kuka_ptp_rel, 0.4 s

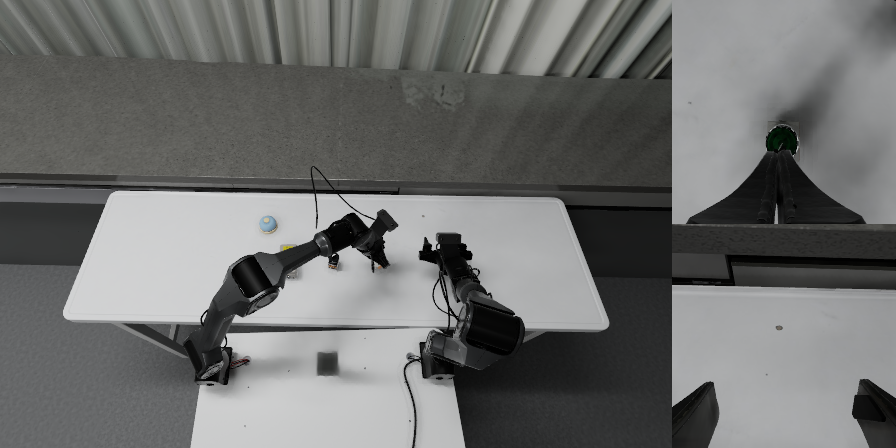R joints -17 77 -15 -30 -33 16, 307 -336 101, 88 -3 -47, -3 -100 0, 69. L joints -56 120 -103 -2 52 -3, 274 -150 116, 22 -37 -90, -85 -53 0, 0. Camera -170 -17 1029, 51 -2 -86, -3 -100 0

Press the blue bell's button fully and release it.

R: GRIP(70.2)
L: PTP_REL {A1 4.61, A2 -5.05, A3 9.68, A4 -0.33, A5 -3.53, A6 -0.94}
